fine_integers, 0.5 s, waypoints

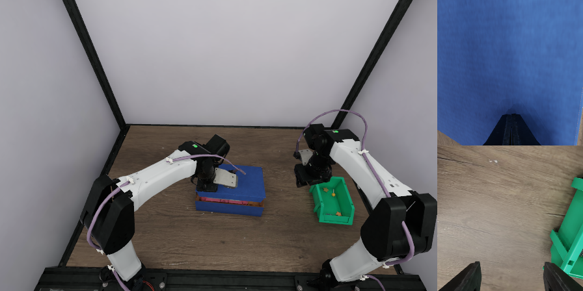R 295 -263 155, 7 1 -100, 20 -98 0, 42. L 299 69 136, 26 -15 -95, -96 8 -28, 0. Camera -130 48 804, 68 0 -73, 2 -100 1
29474,-26289,15493,-31183,-3175,-1165,4213,29902,6905,13554,-20237,22302,-4424,0

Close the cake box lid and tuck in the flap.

29480,-26287,15491,-31183,-3195,-1144,4186,28257,7450,9831,-20715,22609,-2847,0
